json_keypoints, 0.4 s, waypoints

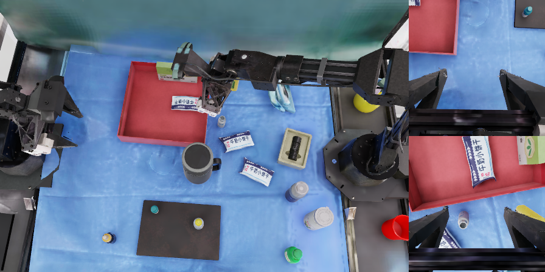R 152 -33 132, 14 26 -96, 97 -23 8, 66. L 1 261 236, 1 -52 -85, -100 1 -2, 64. Camera -272 -29 942, 35 0 -94, 3 -100 1
{"right": {"points": [135.3, -63.8, 246.9, 110.2, -22.6, 128.8, 193.7, -42.9, 135.5]}, "left": {"points": [-0.2, 323.8, 338.0, -41.5, 261.4, 235.1, 42.8, 260.2, 236.5]}}

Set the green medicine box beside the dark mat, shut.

{"right": {"points": [219.9, -7.3, 254.5, 199.4, 39.1, 137.5, 284.2, 31.9, 151.6]}, "left": {"points": [-0.2, 323.8, 338.0, -42.0, 261.4, 235.2, 43.3, 260.2, 236.6]}}
